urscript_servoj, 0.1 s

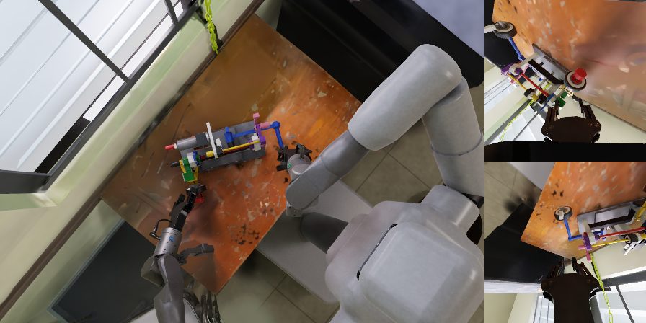R joints 128 9 -127 -118 37 51 57, 321 -96 221, 25 -31 -92, 77 64 -1, 24. L joints -70 64 99 -86 68 -32 17, 473 187 115, 32 -70 -63, 28 71 -65, 47. Camera 368 78 1330, 3 -6 -100, -78 -62 1
servoj([2.2318, 0.1607, -2.2111, -2.0582, 0.6371, 0.8825, 0.9898]) # right
rq_move(172) # right
servoj([-1.2159, 1.1087, 1.7241, -1.4967, 1.1939, -0.5524, 0.2886]) # left
rq_move(90) # left

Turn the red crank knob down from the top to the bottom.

rq_move(170) # right
servoj([-1.2235, 1.1396, 1.6917, -1.5549, 0.9938, -0.5684, 0.1343]) # left
rq_move(152) # left
